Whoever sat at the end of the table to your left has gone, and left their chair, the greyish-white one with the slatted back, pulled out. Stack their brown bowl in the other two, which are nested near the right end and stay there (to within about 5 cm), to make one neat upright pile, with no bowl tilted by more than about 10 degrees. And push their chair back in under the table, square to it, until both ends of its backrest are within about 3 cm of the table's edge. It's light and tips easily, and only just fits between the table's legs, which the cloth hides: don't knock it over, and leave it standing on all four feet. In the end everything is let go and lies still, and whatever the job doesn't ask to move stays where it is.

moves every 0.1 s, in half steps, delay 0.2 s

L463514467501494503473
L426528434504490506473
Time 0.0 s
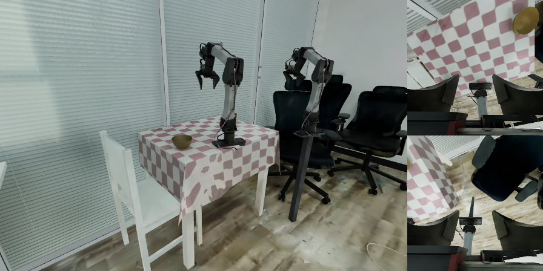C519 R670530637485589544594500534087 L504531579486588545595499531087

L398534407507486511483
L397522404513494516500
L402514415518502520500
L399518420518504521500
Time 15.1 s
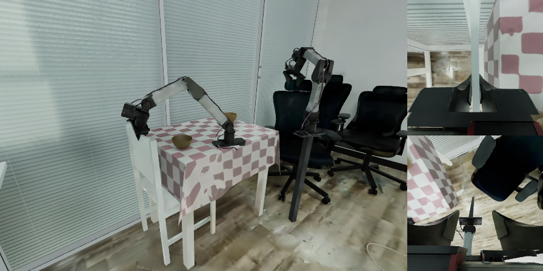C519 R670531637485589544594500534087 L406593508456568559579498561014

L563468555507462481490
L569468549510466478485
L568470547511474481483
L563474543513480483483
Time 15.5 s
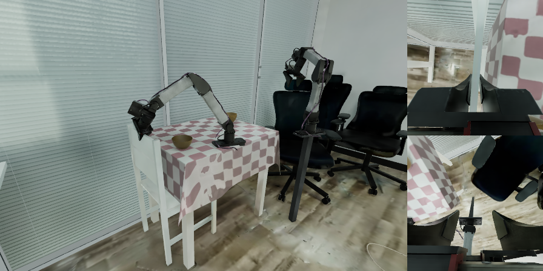C519 R670531637485589544594500534087 L410593507446568550569502572018

L563474538514484486483
L560474539514486486490
L555474542515490488490
L555472546515514488490
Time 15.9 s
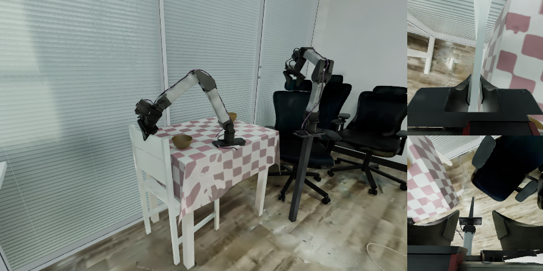C519 R670531637485589543594500534087 L416593504443569544561501579018

L560470546514538490490
L562470557516562491490
L562466568517578494484
L552466583520566492486
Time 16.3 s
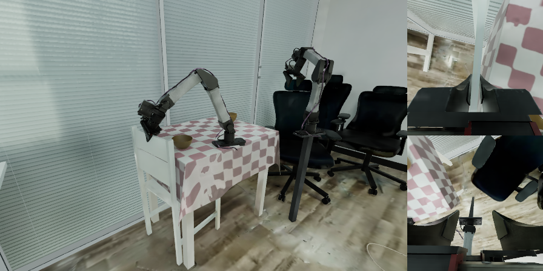C519 R670531637485589543594500534087 L421593502445570545563501577015

L551464600520558492486
L543464614522550493484
L538464629524550494483
L534464638524548494482
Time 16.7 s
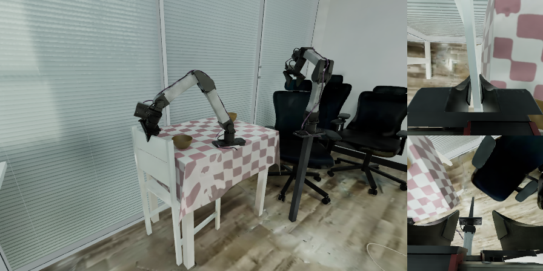C519 R670531637485589543594500534087 L421593502454572551575501566018

L535464647526548493483
L532466638527524491490
L530464620528498489490
L532466593526474488490
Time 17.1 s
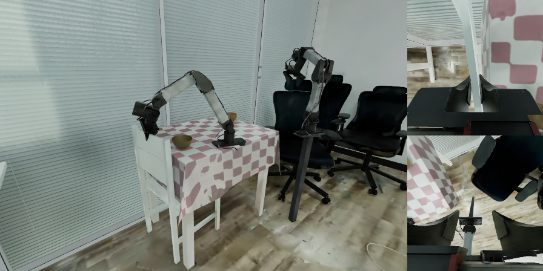C519 R670531637485589543594500534087 L418593509457573553580504559017

L532468574524458487485
L538472559521468484486
L539476551520480482485
L533482542520486482484
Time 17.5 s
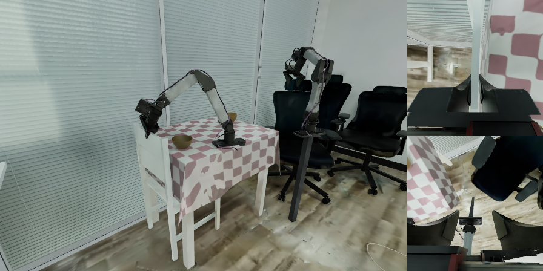C519 R670531637485589543594500534087 L417593514448570549572504570016

L531484537521490484484
L532482540520492486484
L534482540519492488490
L543480539517510489490
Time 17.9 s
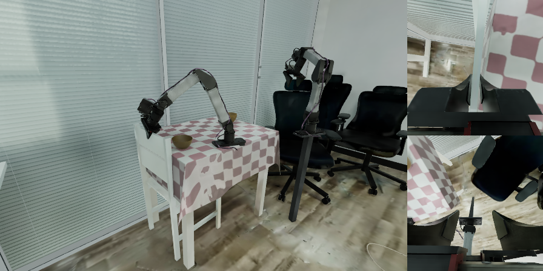C519 R670531637485589543594500534087 L418593513447570547567500575017

L555480535519526488490
L566480535519544488490
L574480536520556486490
L571480545519546484486
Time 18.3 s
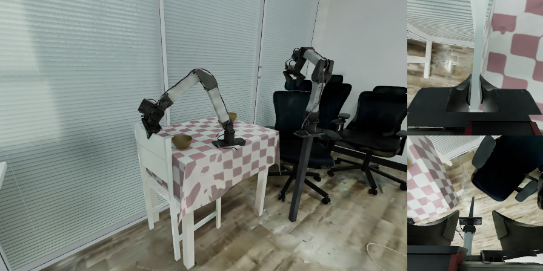C519 R670531637485589543594500534087 L419593513447569549570502572015

L569480551516540485486
L564480558514532484486
L563480562517532483490
L560480563515530482490
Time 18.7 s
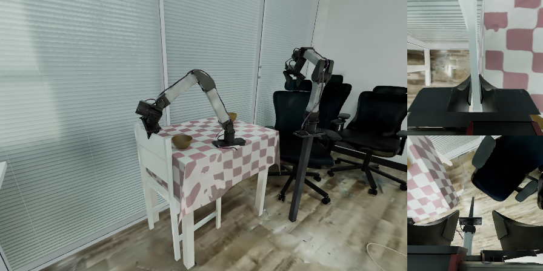C519 R670531637485589543594500534087 L419593513453568556578501563015

L559480566516530485490
L559480566516528485490
L560480567516530485490
L542484560513520488490
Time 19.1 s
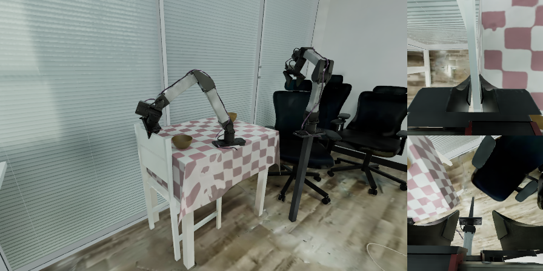C519 R670531637485589543594500534087 L420593514455569557579501561016

L524486551512512492490
L506490543508502495490
L488494534505494498490
L491496535
L493496536502504501486
L495496537502506501486
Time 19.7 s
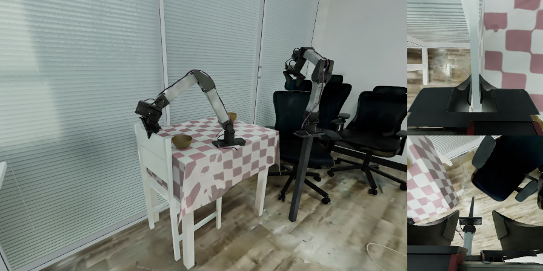C519 R670531637485589543594500534087 L419593514454569556576499565014

L495496537502506501486
L495496537502506501490
L495496537502506501490
L495494537502506501490
L495496537502506501490
L495496537502506501490
L496496535502506501490
L495496537502506501490
L495496537502506501490
L495496537502506501490
L494496500499502502490
L492496463497496503490
L491496450496498505490
L490496441495502507490
L491496443495508507490
L495496449493514506490
L504496459492516505490
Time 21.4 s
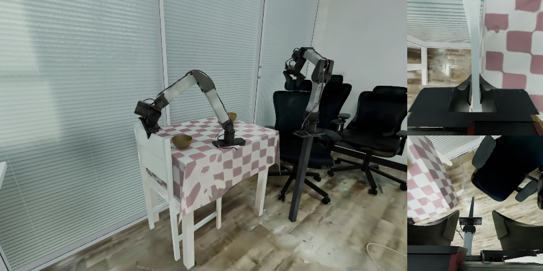C519 R670531637485589543594500534087 L418593513454568557576498565014

L512496466490516505490
L517496472492516505490
L518496475492516505490
L520496475492516505490
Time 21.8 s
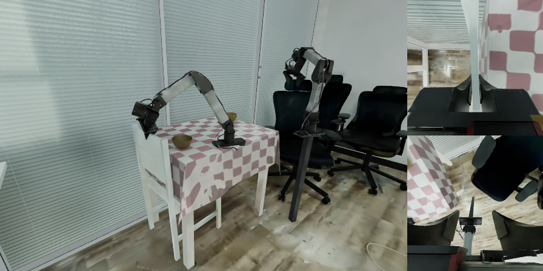C519 R670531637485589543594500534087 L416593511454568557577498564014

L520494475492516504490
L522496493493510502490
L524494509496506500490
L528496523496500499490
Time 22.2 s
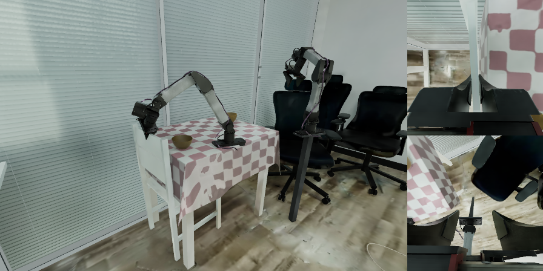C519 R670531637485589543594500534087 L416593511454568558578499563015

L530496539498494495490
L523496530498496495490
L513496516495498496490
L510496512
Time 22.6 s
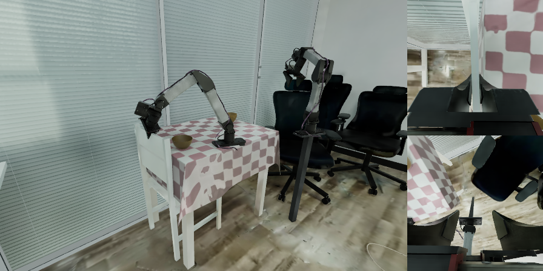C519 R670531637485589543594500534087 L419593513453567557576498564014

L510496512
L510496512
L510496512
L511496510
L511496510
L511496510
L511496510
L510496512
L510496512
L511496510
L501496503499500497540
L492496493500500500540
L493490491500500500540
L495484490502500501510
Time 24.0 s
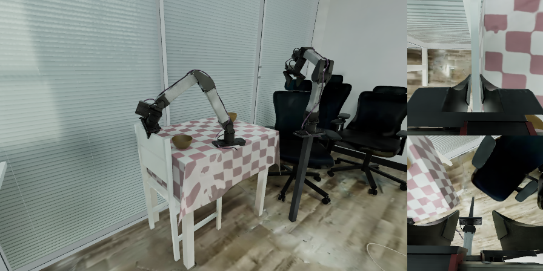C519 R670531637485589543594500534087 L419593514453568557576498565036

L500456487501502503506
L506432483
L527390474
L549354465
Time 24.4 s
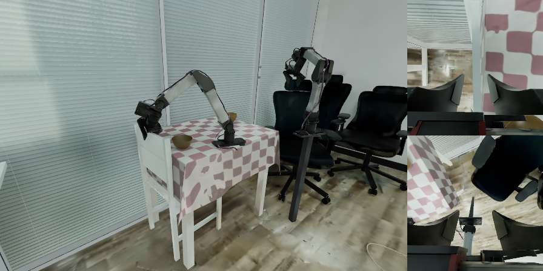C519 R670531637485589543594500534087 L418593513453568557576499565061

L599370479492492497500
L639394498484482498500
L674444520476474495500
L673484517473466492500
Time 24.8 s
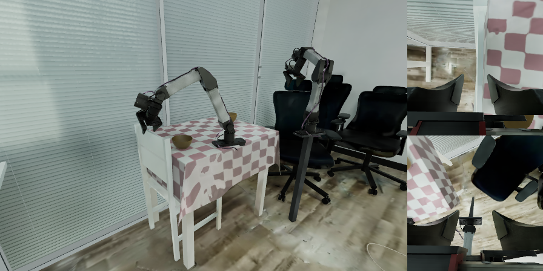C519 R670531637485589543594500534087 L423581508450569553573500568061

L655506515470462493500
L643508506467460496500
L632502500466458500500
L627500498467458503500
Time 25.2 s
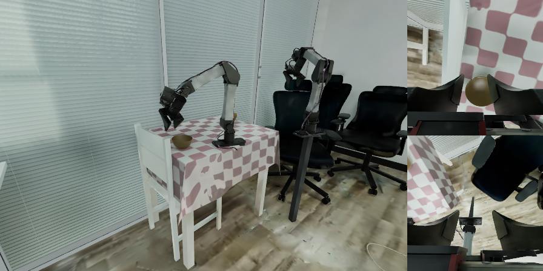C519 R670531637485589543594500534087 L453580514449578537563504577061

L607500493471462502500
L593502490474466501500
L578504486480470497500
L574508485484474492500
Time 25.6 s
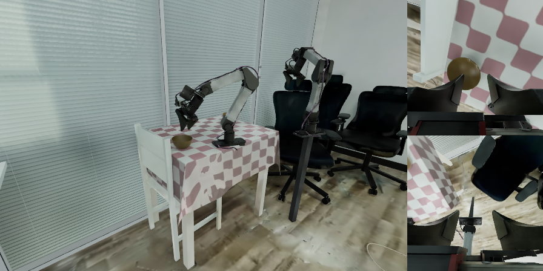C519 R670531637485589543594500534087 L471582517444581518551517584061

L556506482488478491500
L540504483490484492500
L532500484494490493500
L526500486493494495500
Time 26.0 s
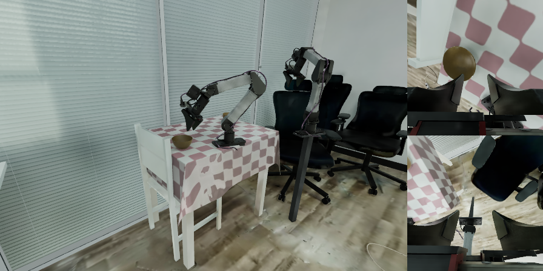C519 R670531637485589543594500534087 L478583517442581508543522588061

L526498488495496496500
L523498489495498496500
L520496492
L515500495
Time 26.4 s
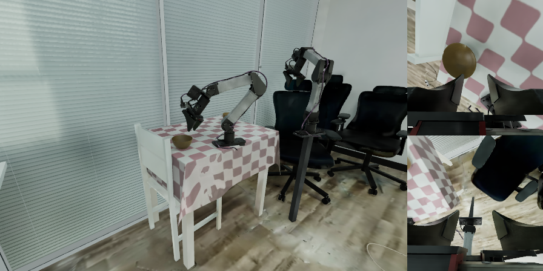C519 R670531637485589543594500534087 L480583516443582505540523589061

L508500496
hold
hold
L496496500
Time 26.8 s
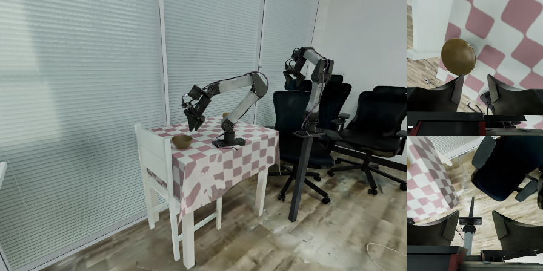C519 R670531637485589543594500534087 L482583516445583504540523589061

L496496500
L496496500
L496496500
L496496500
L496496500
L496496500
L496496500
L483514500499500502475
L470532502499500502475
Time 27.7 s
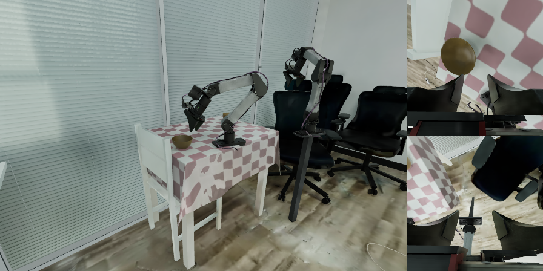C519 R670531637485589543594500534087 L482583515445583504541523588061

L460544500499500502484
L458554499
L460548500
L461538501500500506500
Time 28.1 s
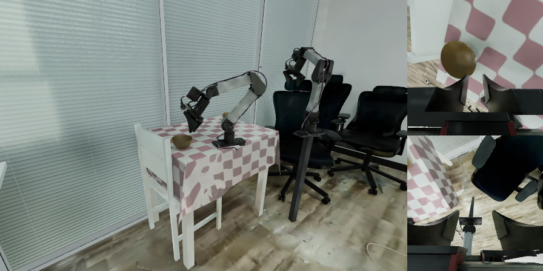C519 R670531637485589543594500534087 L480587516446584504541523588036

L461526501501500509500
L468524501502498507500
L477520500
L485516501
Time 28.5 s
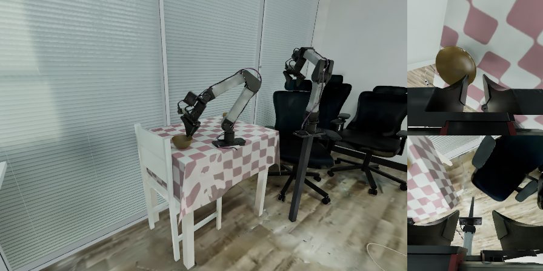C519 R670531637485589543594500534087 L475592516446584504542523588036

L491512501
L496514500
L498516499
L498516499
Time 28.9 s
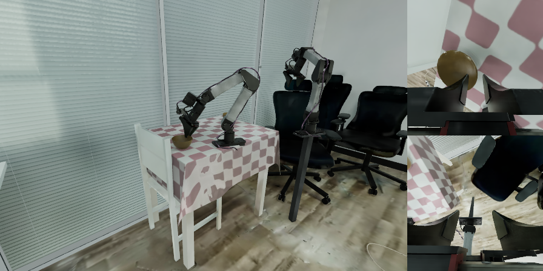C519 R670531637485589543594500534087 L473593516444583504541524588036

L500512500
L498506499
hold
hold
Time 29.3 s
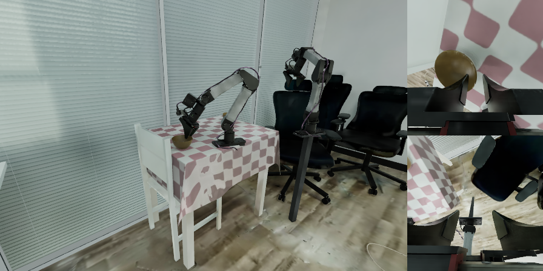C519 R670531637485589543594500534087 L473594516445583504541523588036

hold
hold
hold
L502500501500500500463
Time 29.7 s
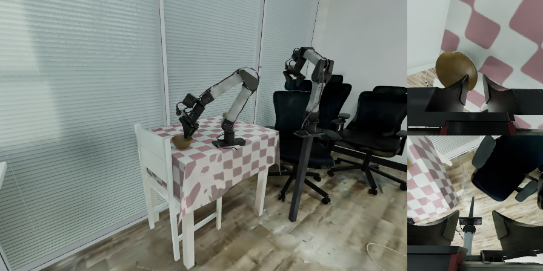C519 R670531637485589543594500534087 L473594516444583504541524588036

L502500501500500500463
L502500501500500500481
hold
hold
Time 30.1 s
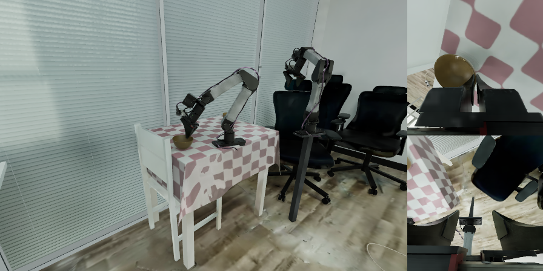C519 R670531637485589543594500534087 L473594515444583503540524588004

hold
L500474506
L498446510
L483428551501510498497
L464416591499520502497
L459430628499528502497
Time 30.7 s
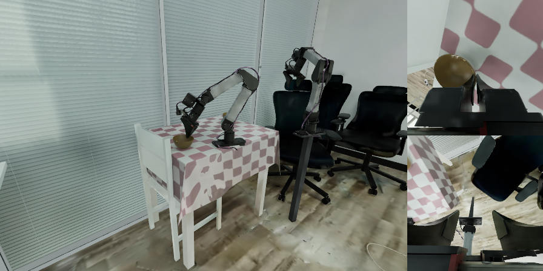C519 R670531637485589543594500534087 L473592516445583504541523588004

L466458632498526495497
L480478634496522494497
L485480637497520497497
L497480642497520501497
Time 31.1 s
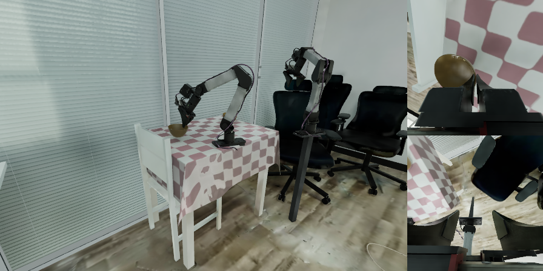C519 R670531637485589543594500534087 L466583537446583515557523579004

L502480644499518502497
L513482643499516504497
L521482644500516504497
L533482642500516504497
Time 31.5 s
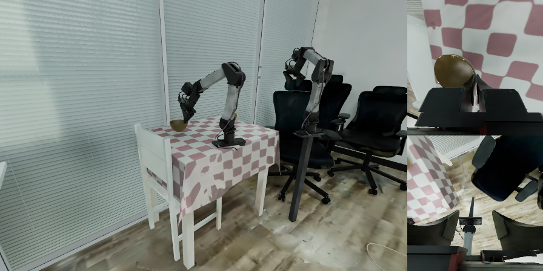C519 R670531637485589543594500534087 L467583561451584523569522569004

L542482639500516504497
L554480635500516504497
L565482631499516504497
L577482620497514503497
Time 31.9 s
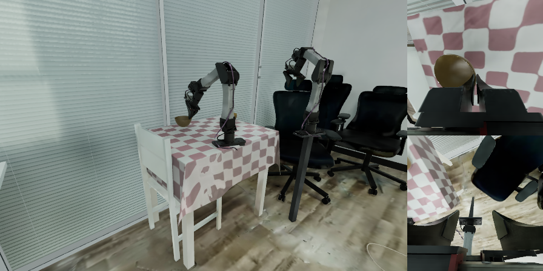C519 R670531637485589543594500534087 L474583586454583530578522558004

L585482615495514502497
L596480604495514502497
L601480597495514502497
L609478585492514504497
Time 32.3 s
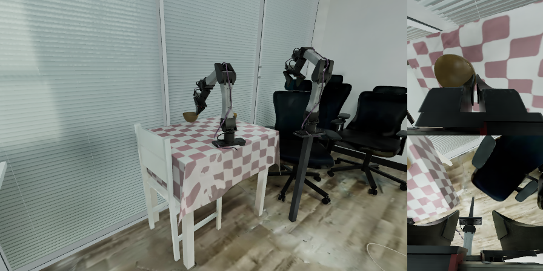C519 R670531637485589543594500534087 L487581608458583538585522548004

L613478580492514504497
L619480570492514504497
L624480563492514504497
L627484554490512505497
